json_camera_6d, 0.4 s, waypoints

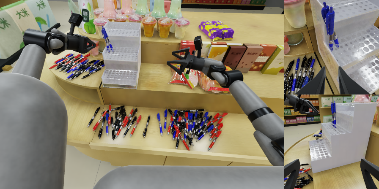R 135 -164 631, -92 -27 27, 38 -65 66, 89. L -233 -232 652, 48 -22 85, 85 36 -39, 19. Base. Camera 661, 0 -70 -72
{"right": {"position": [0.135, -0.164, 0.631], "rotation": [0.007, -0.707, -0.707, 0.382, -0.652, 0.655], "gripper": 0.089}, "left": {"position": [-0.233, -0.232, 0.652], "rotation": [0.217, -0.907, -0.360, 0.849, 0.357, -0.390], "gripper": 0.019}, "base": [0.000, 0.000, 0.000]}

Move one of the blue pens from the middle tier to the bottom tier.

{"right": {"position": [0.135, -0.164, 0.632], "rotation": [0.007, -0.707, -0.707, 0.383, -0.651, 0.655], "gripper": 0.089}, "left": {"position": [-0.248, -0.227, 0.672], "rotation": [0.245, -0.892, -0.380, 0.801, 0.407, -0.439], "gripper": 0.019}, "base": [0.000, 0.000, 0.000]}
